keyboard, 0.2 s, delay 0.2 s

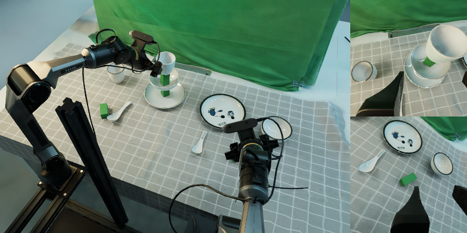R 227 691 444, 22 72 66, 93 -36 8, 57. L -99 663 770, 32 76 57, 85 4 -52, 99. Camera 875, 0 78 62, 100 0 0

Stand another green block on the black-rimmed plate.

R> a2 f10 w5 k6 q9 l6 L> a28 f39 s4 k8 j3
